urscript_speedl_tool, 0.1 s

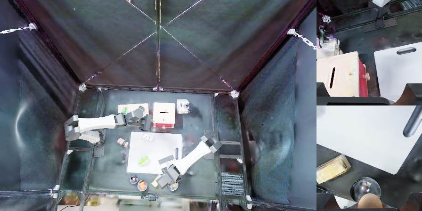R 93 1255 25, 0 100 3, 93 -1 36, 39. L -39 1199 368, 83 56 0, -15 23 -96, 44. Camera 1345, 0 92 39, 100 0 0

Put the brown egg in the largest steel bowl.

speedl(in_tool([0.000, 0.000, 0.000, 0.01, -0.02, 0.01]), a=5) # right
rq_move(173) # right
speedl(in_tool([0.015, -0.078, 0.050, 0.13, 0.10, 0.08]), a=5) # left
rq_move(102) # left
